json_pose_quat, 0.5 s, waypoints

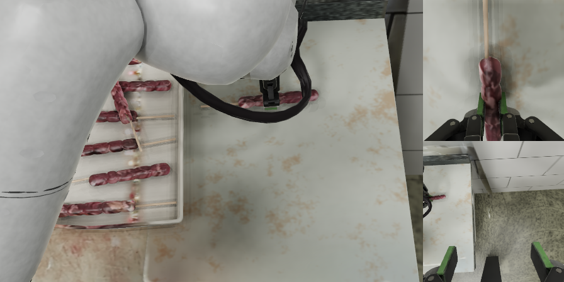R 350 -315 551, 48 1 -88, 0 -100 -1, 91. L 547 31 22, 0 0 -100, 100 8 0, 19. Camera -8 5 856, 48 14 -86, 6 -99 -12
{"right": {"position": [0.350, -0.315, 0.551], "rotation": [0.004, -0.969, 0.002, -0.248], "gripper": 0.091}, "left": {"position": [0.547, 0.031, 0.022], "rotation": [0.000, 0.678, 0.735, -0.001], "gripper": 0.019}}

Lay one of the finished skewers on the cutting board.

{"left": {"position": [0.546, 0.026, 0.014], "rotation": [-0.001, 0.679, 0.734, -0.002], "gripper": 0.000}}
